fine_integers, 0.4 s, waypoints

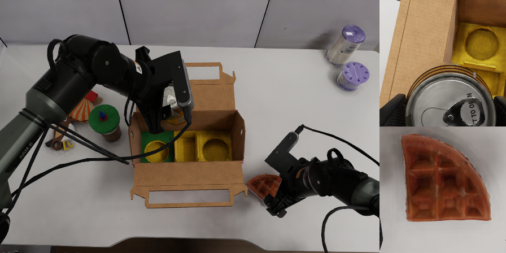R 196 -222 74, 12 12 -99, 72 -69 0, 94. L 325 41 283, 19 -45 -87, -97 -20 -11, 64. Camera 10 5 863, 40 -1 -91, 0 -100 1
19636,-22209,7390,-28239,-11993,-2437,9445,32464,4092,28320,21725,-18292,6596,6392

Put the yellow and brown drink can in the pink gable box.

19654,-22209,7399,-28239,-12000,-2444,9488,29634,-1719,28990,20366,-19329,6641,5308
